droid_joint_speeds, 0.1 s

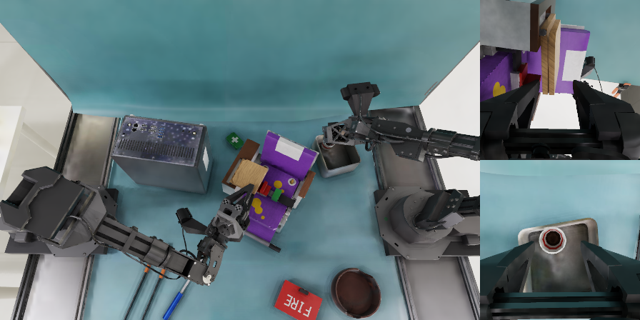R joints -38 -15 49 -33 39 64, 243 -273 120, 50 8 -86, 15 -99 0, 48. L joints -22 25 18 -88 -82 -47, 34 -5 191, 88 -47 -7, 11 6 99, 36. Camera -189 14 860, 42 1 -91, 1 -100 0

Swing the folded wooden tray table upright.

[0.00, 0.00, 0.00, 0.00, 0.00, 0.00, 0.33, 0.02, 0.00, 0.00, 0.01, 0.01, 0.00, 0.49]
